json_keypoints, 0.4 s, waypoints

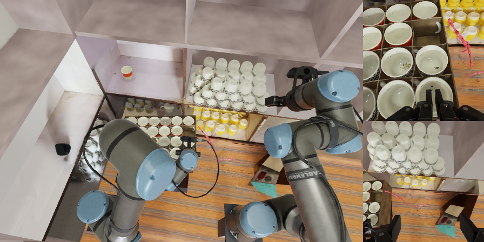R 376 -370 408, 46 -1 -89, 0 -100 1, 88. L 343 -39 -34, 49 0 -87, -1 -100 -1, 9. Camera -102 -25 1056, 51 3 -86, 7 -100 1
{"right": {"points": [320.5, -368.6, 514.3, 375.8, -316.1, 407.1, 376.1, -423.7, 408.6]}, "left": {"points": [284.6, -38.9, 71.1, 343.1, -52.9, -33.7, 343.4, -24.4, -33.5]}}

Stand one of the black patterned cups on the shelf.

{"left": {"points": [269.1, -40.6, 66.1, 327.7, -54.9, -38.6, 328.0, -25.8, -38.4]}}
